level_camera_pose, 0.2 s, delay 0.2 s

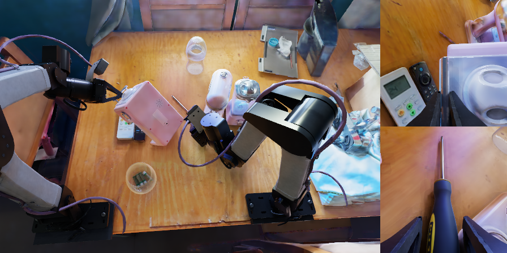R 51 696 385, -38 54 75, 72 -34 61, 39. L -210 583 414, 76 59 28, 65 -66 -38, 7. Camera 716, 3 89 46, 100 -4 0
R513674346462554575572466561039 L447646354576559528565434462007

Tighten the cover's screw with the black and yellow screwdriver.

R513676346463556574572466561040 L447646354576559527565434462000
